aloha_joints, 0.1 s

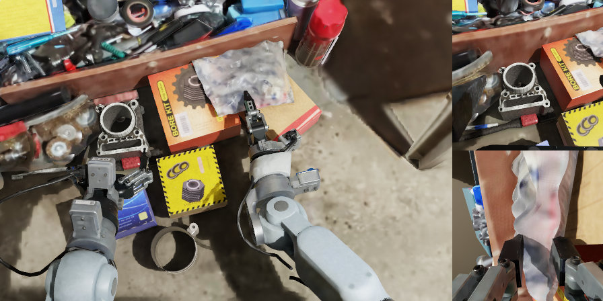R joints -58 83 -10 59 115 23 -18, 552 -41 108, 94 13 -30, -30 -3 -95, 25. L joints 91 -71 -26 -115 -17 27 -5, 434 212 246, 83 -12 -55, -13 -99 1, 101. Camera 146 39 1333, 24 -2 -97, -9 -100 0
[1.590, -1.241, -0.457, -2.013, -0.302, 0.471, -0.080, 1.00, -1.005, 1.450, -0.180, 1.032, 2.000, 0.398, -0.314, 0.24]

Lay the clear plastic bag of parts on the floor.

[1.590, -1.241, -0.457, -2.013, -0.302, 0.471, -0.080, 1.00, -0.987, 1.430, -0.228, 1.038, 2.034, 0.423, -0.324, 0.00]
